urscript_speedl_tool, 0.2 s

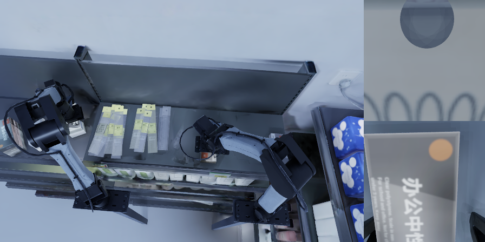R 137 911 354, 2 97 24, 100 -1 -7, 92. L -483 929 482, -5 100 4, 92 3 39, 62. Camera 930, 1 88 47, 100 -1 0

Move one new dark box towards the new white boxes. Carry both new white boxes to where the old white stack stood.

speedl(in_tool([0.000, 0.000, 0.000, 0.00, 0.00, 0.00]), a=5) # right
rq_move(16) # right
speedl(in_tool([0.000, 0.001, -0.012, 0.01, 0.01, 0.02]), a=5) # left
rq_move(26) # left
